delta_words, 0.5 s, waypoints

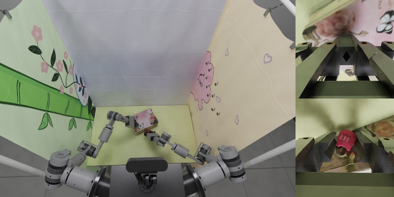R 23 1512 626, -28 75 60, -96 -22 -17, 32. L -81 1445 666, 36 90 24, -8 -22 97, 0. Camera 1547, 1 83 56, 100 -1 0

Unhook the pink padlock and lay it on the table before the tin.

R left 1 up 4 near 3 tipnear 7 cw 4 tipleft 3 close 5 L right 0 tipleft 1 open 1
